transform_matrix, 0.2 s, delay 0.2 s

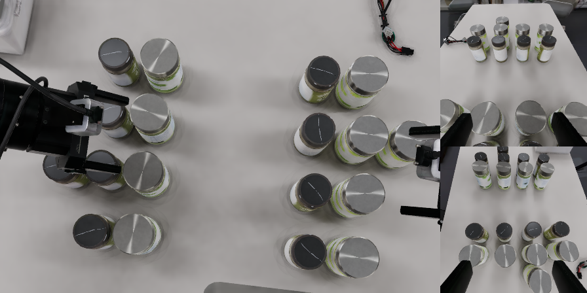R 293 -223 297, 7 64 -76, 100 -3 6, 88. L 311 184 211, 4 -83 -55, -100 -3 -2, 88. Camera 170 14 967, 18 2 -98, 12 -99 0
right matrix: -0.016 0.997 0.071 0.293 0.764 -0.034 0.644 -0.223 0.645 0.064 -0.761 0.297; gripper: 0.088
left matrix: 0.003 -0.999 0.035 0.311 -0.552 -0.031 -0.833 0.184 0.834 -0.017 -0.552 0.211; gripper: 0.088

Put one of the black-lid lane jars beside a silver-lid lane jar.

right matrix: -0.235 0.972 0.023 0.305 0.740 0.164 0.652 -0.196 0.630 0.171 -0.758 0.279
